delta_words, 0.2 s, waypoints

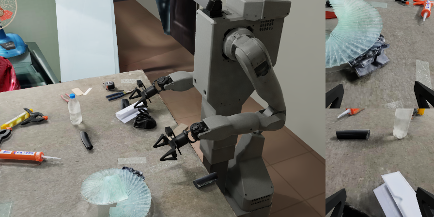R -171 1187 1800, -86 41 -31, -34 -2 94, 89. L -18 1164 1334, -88 37 -30, -34 -4 94, 89. Camera 1312, 0 56 83, 100 0 0

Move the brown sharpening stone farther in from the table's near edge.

R left 1 up 2 near 1 L right 4 down 3 away 17 tipaway 1 cw 8 tipright 2
